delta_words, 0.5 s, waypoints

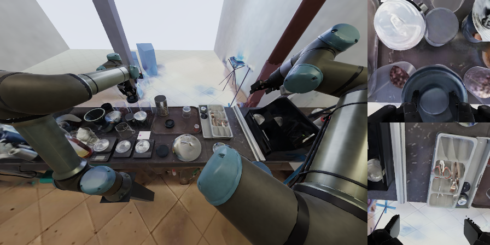R 428 333 505, -1 88 47, -100 1 -5, 88. L -441 552 739, 0 100 0, -100 0 -3, 44. Camera 755, 1 77 64, 100 -2 0

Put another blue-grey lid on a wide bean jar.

L left 25 down 17 away 12 close 40
